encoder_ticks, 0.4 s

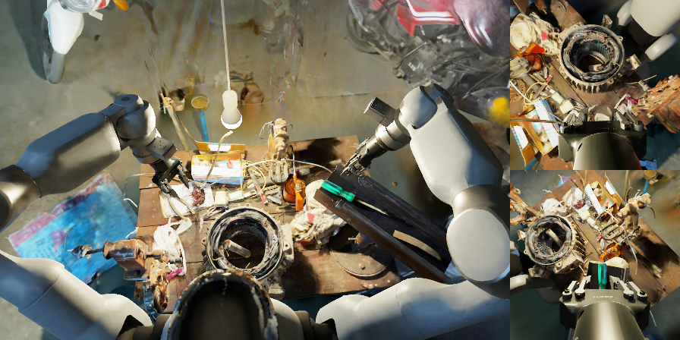R joints -81 -65 25 92 91 -21 -71, 421 -306 396, 3 32 -95, 84 -52 -15, 37. L joints 100 55 -59 -99 -60 -7 73, 392 158 324, -18 -25 -95, -82 57 1, 40. Camera -2 -31 1217, 46 -2 -89, -2 -100 2
1121,1312,2338,3096,3084,1809,1238,37,3185,2679,1378,926,1370,1973,2874,40

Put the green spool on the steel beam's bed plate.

done
